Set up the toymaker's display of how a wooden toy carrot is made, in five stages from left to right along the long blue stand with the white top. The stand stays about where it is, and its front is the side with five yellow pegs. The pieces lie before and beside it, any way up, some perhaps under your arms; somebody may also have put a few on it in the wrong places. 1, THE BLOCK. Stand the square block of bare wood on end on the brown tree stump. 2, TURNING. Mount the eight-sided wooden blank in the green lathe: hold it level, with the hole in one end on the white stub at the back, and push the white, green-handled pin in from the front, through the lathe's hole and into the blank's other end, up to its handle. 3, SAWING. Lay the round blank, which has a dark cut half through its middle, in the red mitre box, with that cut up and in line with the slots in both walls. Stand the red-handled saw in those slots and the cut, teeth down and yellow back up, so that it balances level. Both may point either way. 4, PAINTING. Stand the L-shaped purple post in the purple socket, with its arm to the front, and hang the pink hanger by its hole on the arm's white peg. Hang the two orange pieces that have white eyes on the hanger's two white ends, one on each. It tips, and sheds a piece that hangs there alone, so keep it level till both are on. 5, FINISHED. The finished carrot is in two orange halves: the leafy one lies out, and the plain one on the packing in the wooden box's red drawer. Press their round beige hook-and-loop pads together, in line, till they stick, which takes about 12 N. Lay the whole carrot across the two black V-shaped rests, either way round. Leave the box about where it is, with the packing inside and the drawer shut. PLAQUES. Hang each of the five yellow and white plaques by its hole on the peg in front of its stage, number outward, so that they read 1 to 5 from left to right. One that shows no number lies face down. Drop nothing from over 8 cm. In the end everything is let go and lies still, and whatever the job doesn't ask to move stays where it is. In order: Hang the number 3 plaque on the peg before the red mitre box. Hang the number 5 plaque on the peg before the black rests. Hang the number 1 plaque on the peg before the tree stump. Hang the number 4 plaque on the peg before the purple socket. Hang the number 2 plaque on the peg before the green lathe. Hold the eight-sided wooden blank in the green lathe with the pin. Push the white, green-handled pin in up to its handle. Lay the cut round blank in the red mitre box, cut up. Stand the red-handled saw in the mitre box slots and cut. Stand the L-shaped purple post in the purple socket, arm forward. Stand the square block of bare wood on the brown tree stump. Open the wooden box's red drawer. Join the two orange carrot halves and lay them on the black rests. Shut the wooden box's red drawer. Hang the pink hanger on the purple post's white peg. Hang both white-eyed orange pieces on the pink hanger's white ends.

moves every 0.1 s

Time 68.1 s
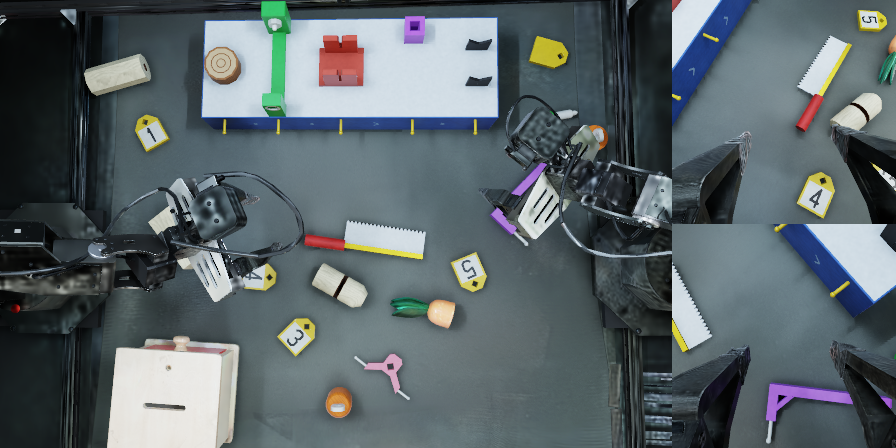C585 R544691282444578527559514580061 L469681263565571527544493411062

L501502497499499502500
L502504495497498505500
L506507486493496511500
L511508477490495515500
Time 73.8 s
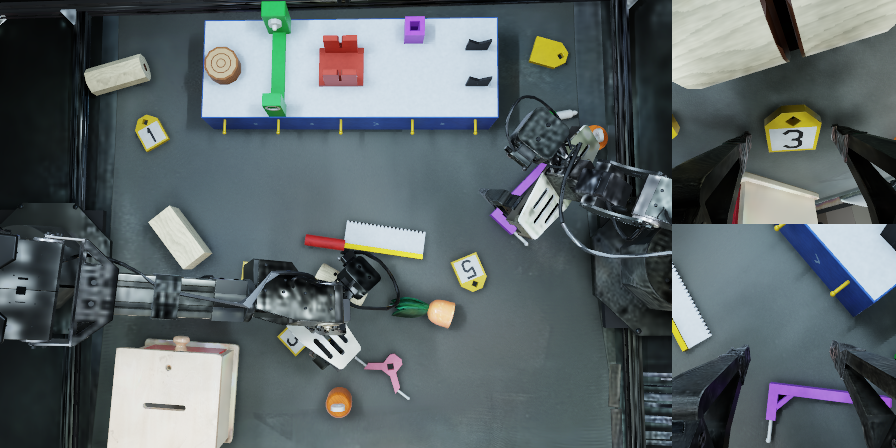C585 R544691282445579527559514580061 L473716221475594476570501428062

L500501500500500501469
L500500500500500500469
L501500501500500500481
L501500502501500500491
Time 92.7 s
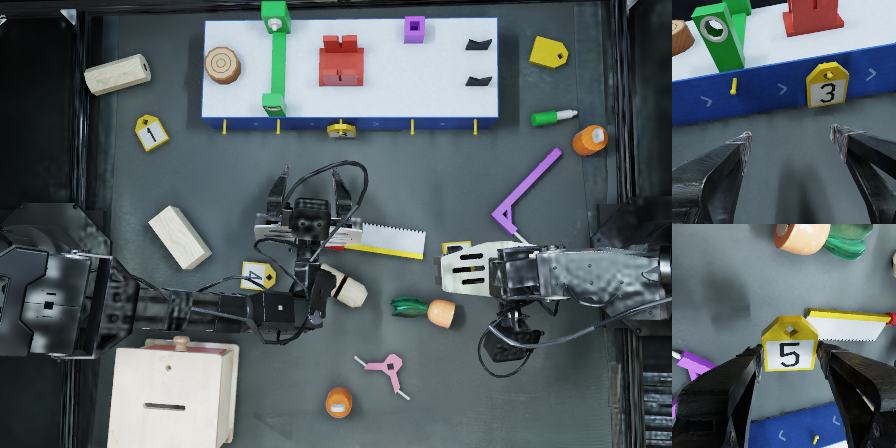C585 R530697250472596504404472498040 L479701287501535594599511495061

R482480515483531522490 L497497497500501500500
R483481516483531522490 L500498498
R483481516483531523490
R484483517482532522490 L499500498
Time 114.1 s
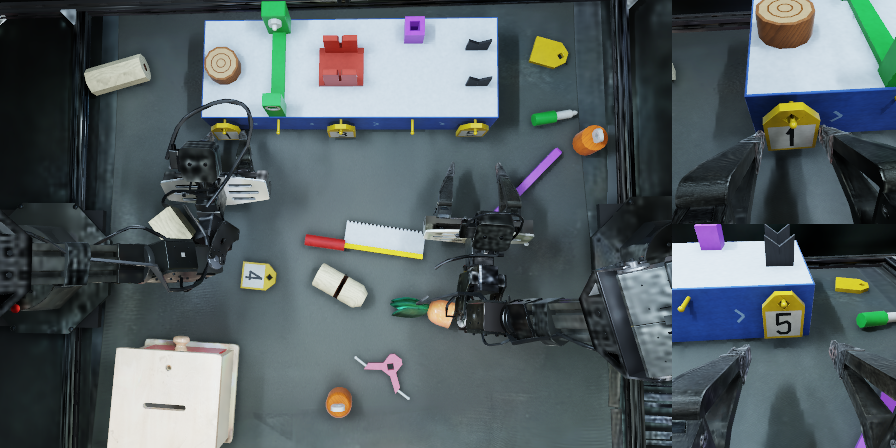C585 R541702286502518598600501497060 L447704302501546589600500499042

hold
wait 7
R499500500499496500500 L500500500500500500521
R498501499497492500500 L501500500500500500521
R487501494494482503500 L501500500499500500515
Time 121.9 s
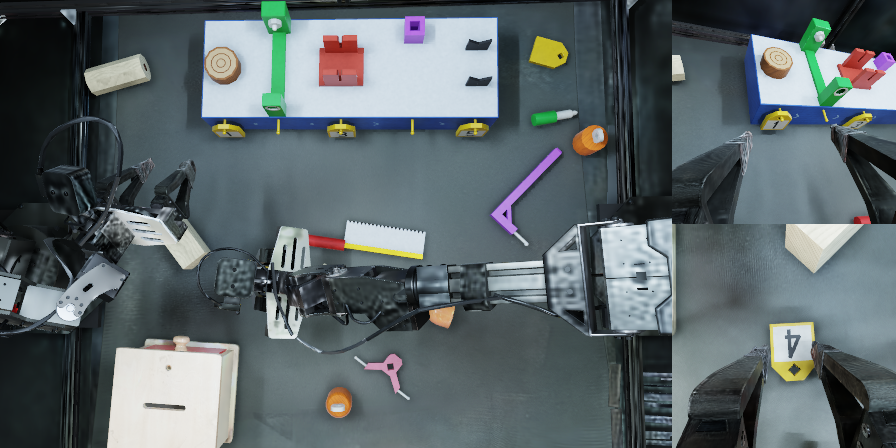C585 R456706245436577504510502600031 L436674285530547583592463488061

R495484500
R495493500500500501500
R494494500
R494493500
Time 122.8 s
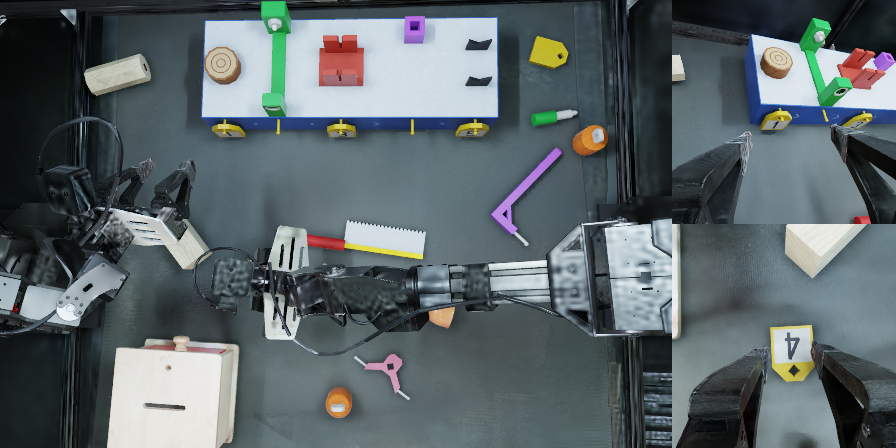C585 R456704245436577504510502600031 L436674285530547583592463488061

R497498501
hold
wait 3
R500502501
hold
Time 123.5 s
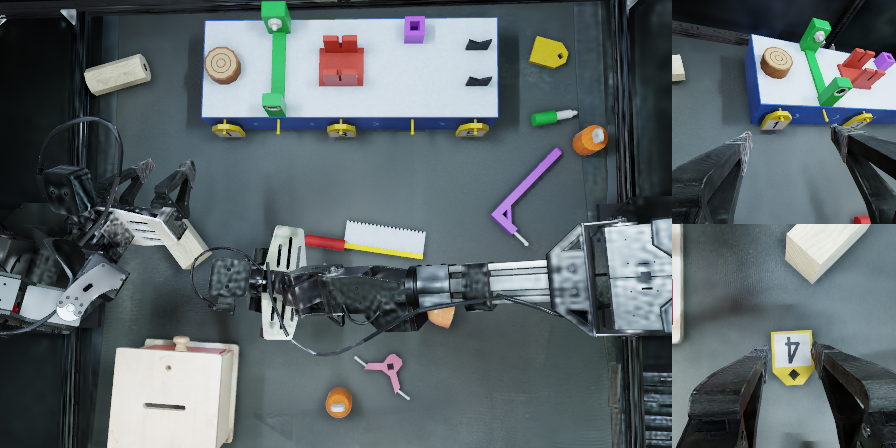C585 R455703245436576504509502600031 L436674285530547583592463488061

hold
R501502500
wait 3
R501500500502497500530
R501500500505494499530
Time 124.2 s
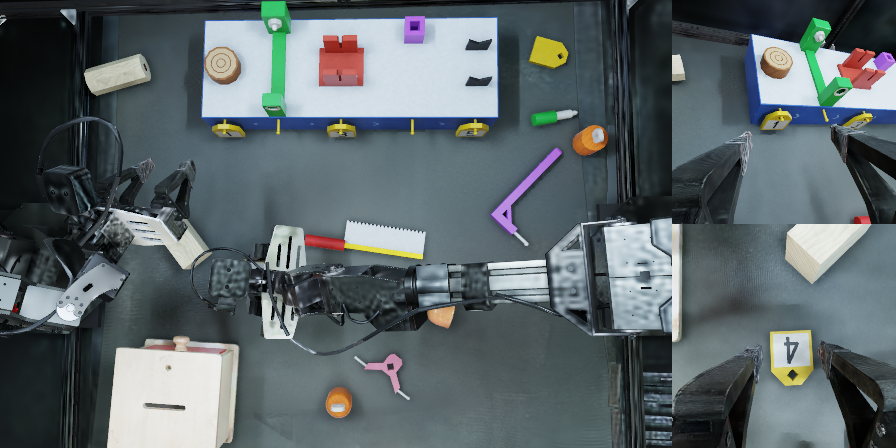C585 R455703245436577504507500600050 L436674285530547583592463488061

R502501500512486497518
R503500499517480495500
R502499499521474494500
R502498499523471494500
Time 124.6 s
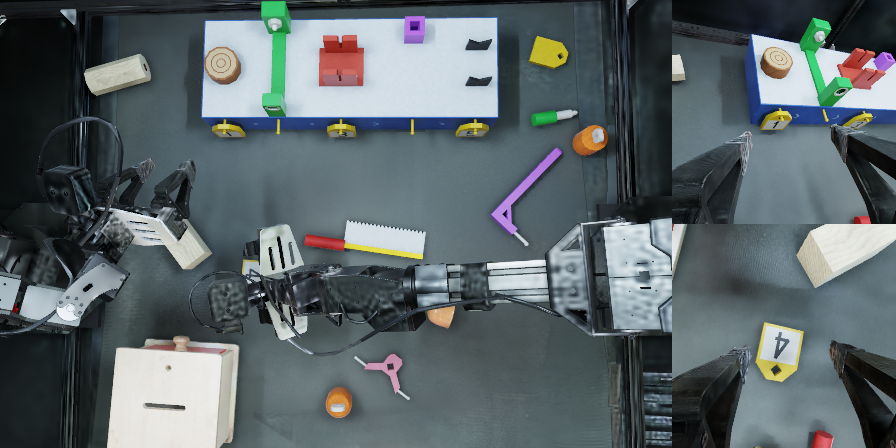C585 R455703246439579505480478595060 L436674285530547583592463488061

R503500498523469493500
R502499498523468493500
R503499497522468493500
R503499497522469493500
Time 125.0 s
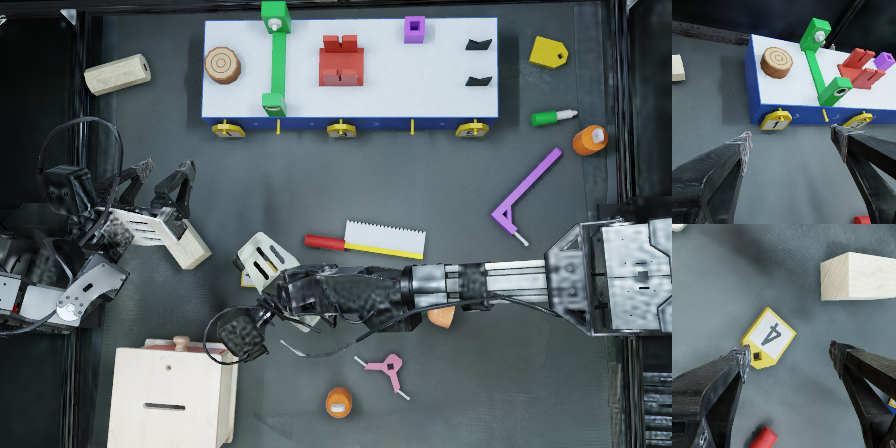C585 R456702246443582505442456568060 L436674285530547583592463488061

R503499498521468493500
R503499497521468493500
R503500497520467492500
R503499497520467492500
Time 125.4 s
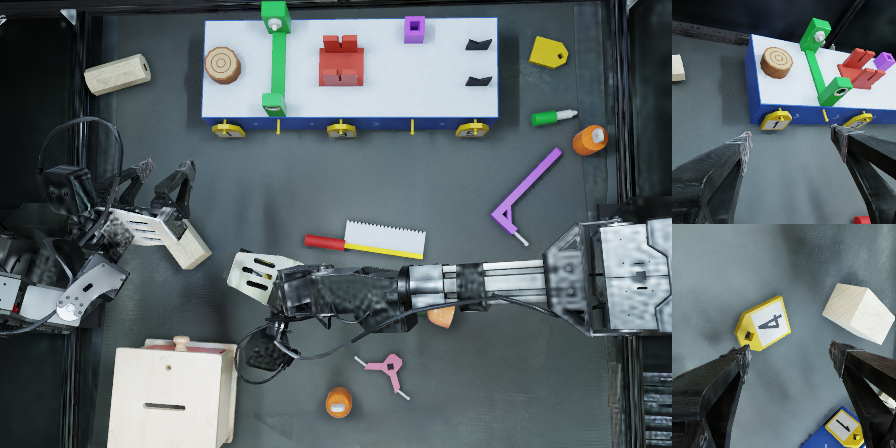C585 R456702245448585506417449523060 L436674285530547583592463488061

R503500497519467492500
R503499497518467493500
R503500497518466493500
R504500497518465493500
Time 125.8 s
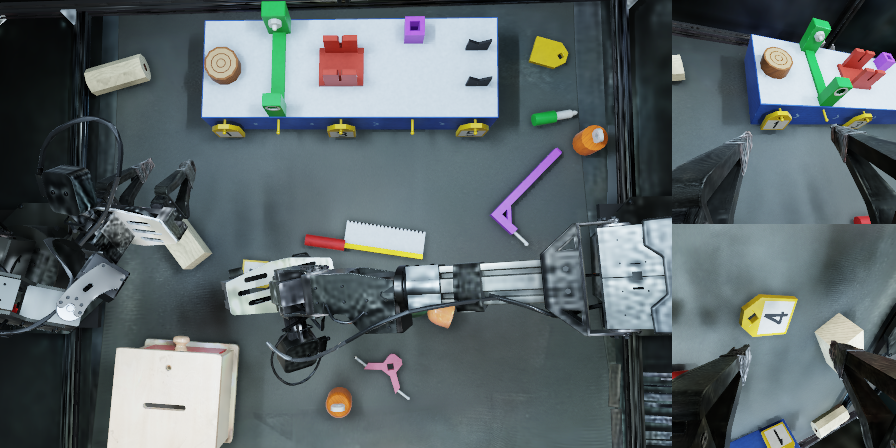C585 R457702244453588506414456472060 L436674285530547583592463488061

R504500499517466493500
R504500499516465493500
R503500499516465493500
R503500500516465493500
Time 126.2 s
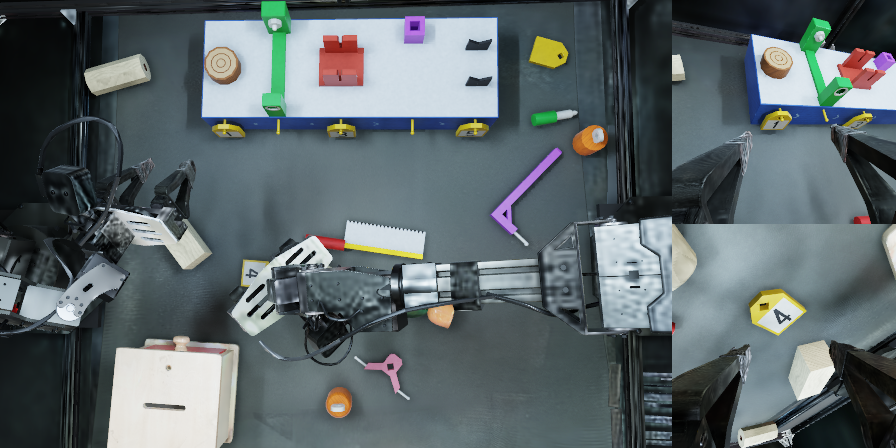C585 R459702243458590505435474429060 L436674285530547583592463488061

R504501500515465494500
R505501500514464494500
R504500500513466494500
R503499501511469495500
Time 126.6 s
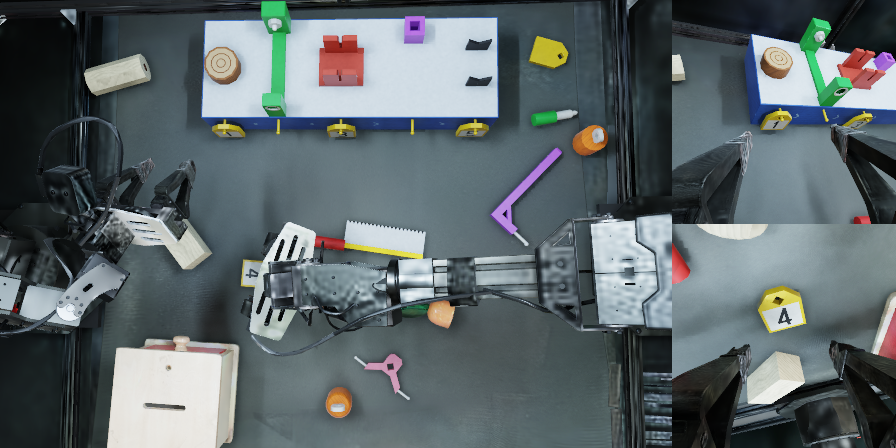C585 R460702243461592503473492404060 L436674285530547583592463488061

R503501500508478496500
R503500499505485497500
R502501499503492498500
R502501499501497499500
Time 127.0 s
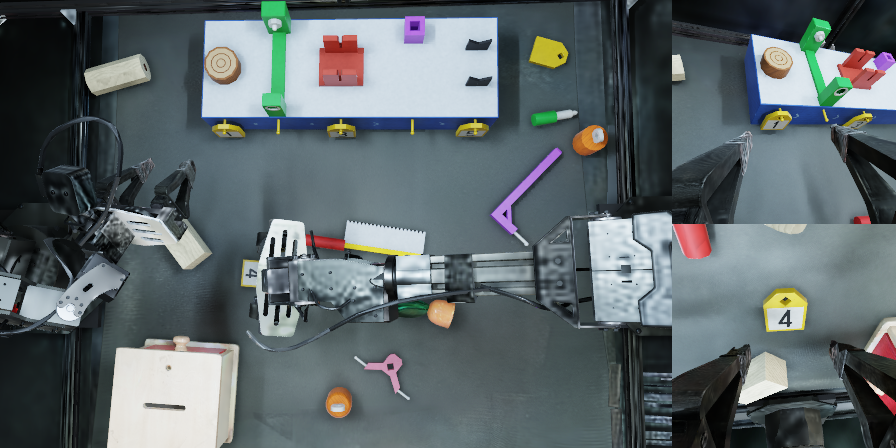C585 R461702243463593503490499401060 L436674285530547583592463488061

hold
R502501500
R502501500
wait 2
R500504500
R500507500
R497514501501499500500
R495520501501499501500
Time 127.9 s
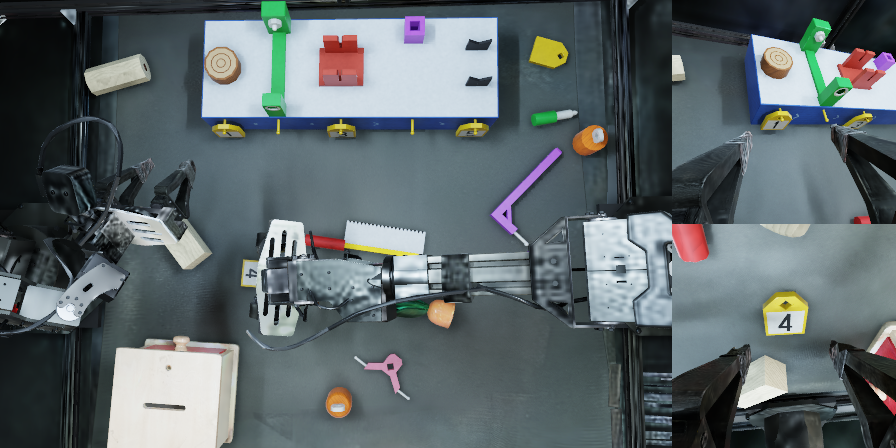C585 R460704243463593503490499400060 L436674285530547583592463488061

R494524501502500501500
R493526501502500502500
R494524500
R495521499
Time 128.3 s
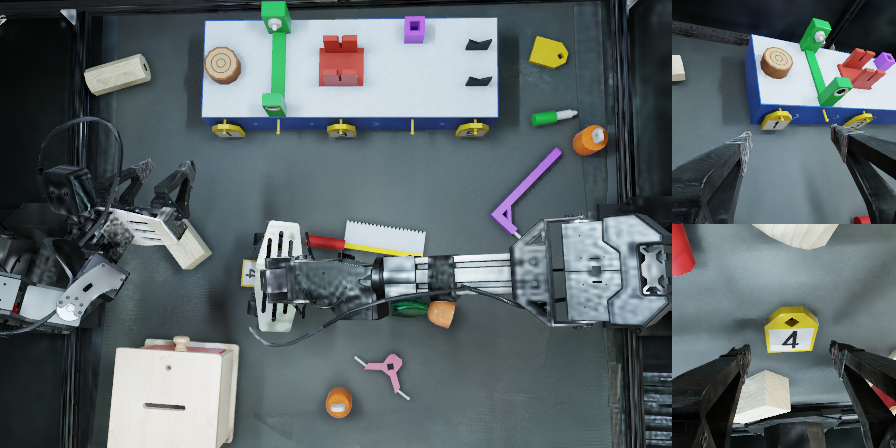C585 R457712244461592504491501400060 L436674285530547583592463488061

R497514499
R497509499
R497502499
R498501499
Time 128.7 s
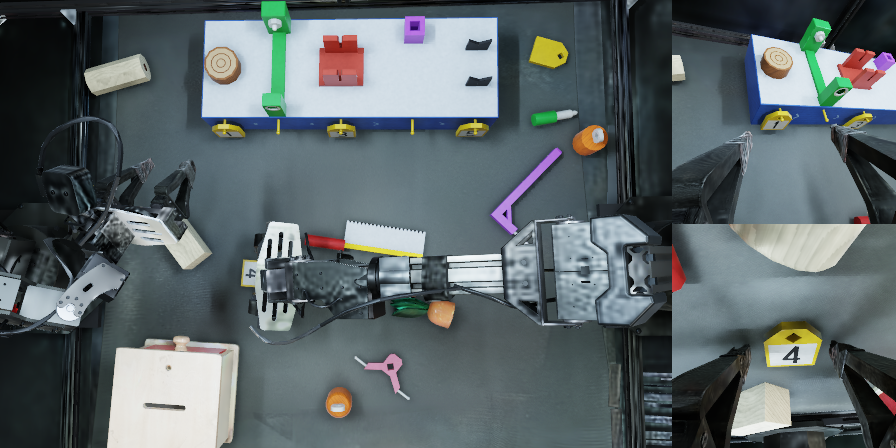C585 R457715244461592504491501400060 L436674285530547583592463488061

R498501499
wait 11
R501501498
hold
R501500498
hold
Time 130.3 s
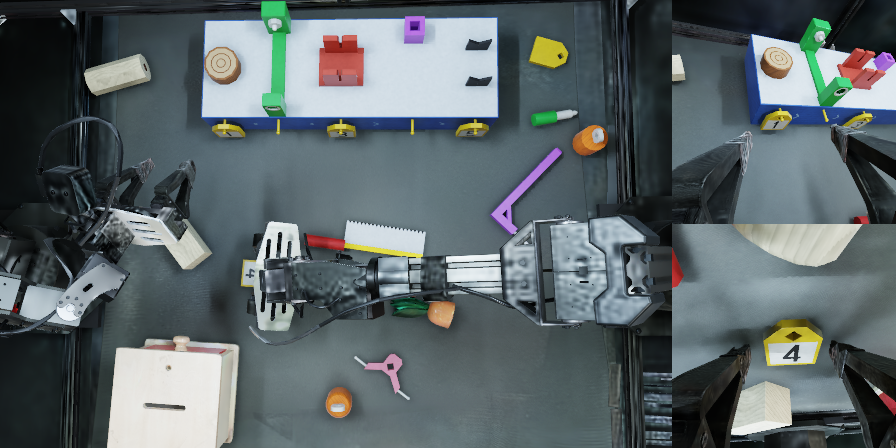C585 R456715244461592504490501400060 L436674285530547583592463488061

R501500499500499500470
R501501499500500499470
R501501500500500499482
R501501502500500499490
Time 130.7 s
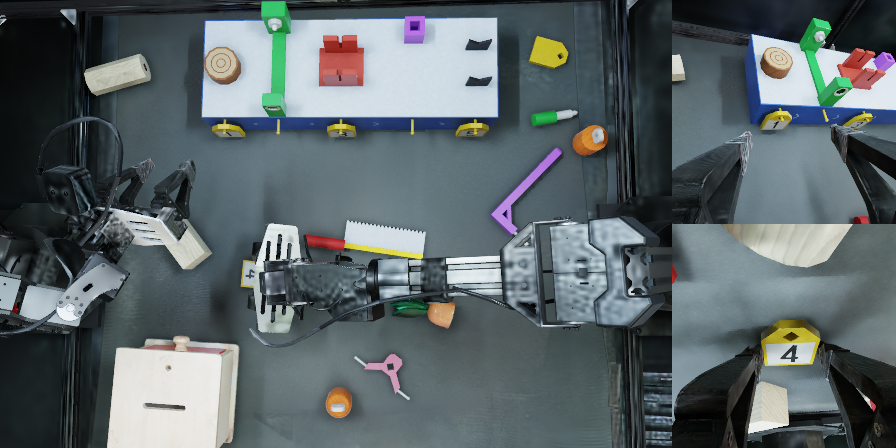C585 R456715243461592504491501400041 L436674285530547583592463488061

R501501502500500500490
R500500501500500500491
hold
R501501502
R499492501
R498482501500500502490
R498473502
R496464501
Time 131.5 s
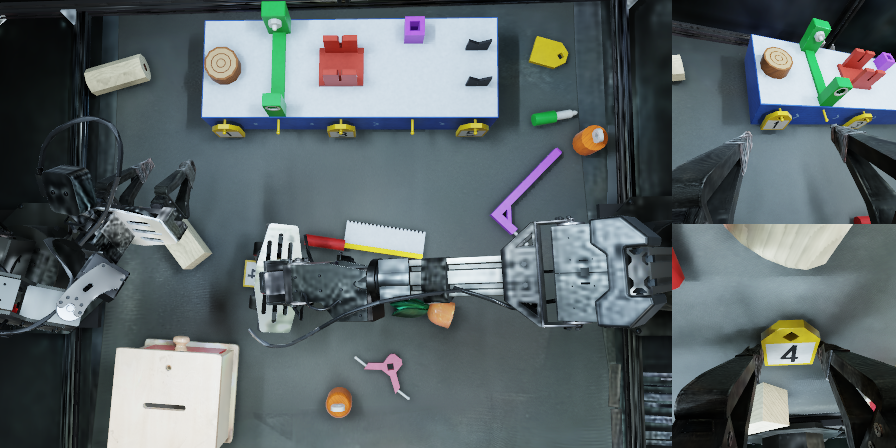C585 R457713244463593505491501400041 L436674285530547583592463488061

R495461500500500503490
R493463500500500504490
R494475500500500503490
R495486500
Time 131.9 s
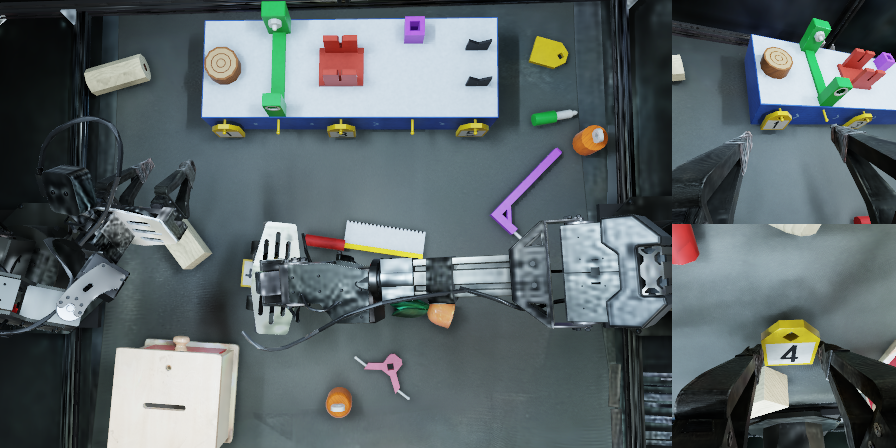C585 R458709244464593505491502400041 L436674285530547583592463488061

R495489499
R495488499
R495488499
R495488499
R496488500
R496488500
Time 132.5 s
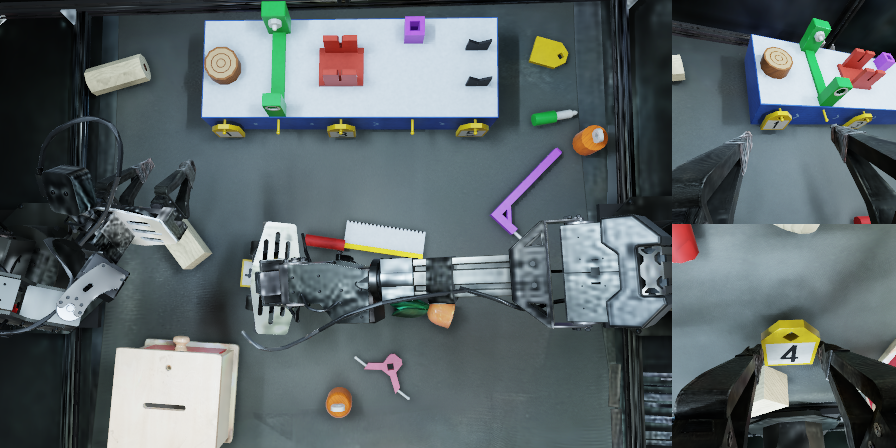C585 R457708244464593505491501400041 L436674285530547583592463488061

R496488500
R497490499
R498493499
R498495499
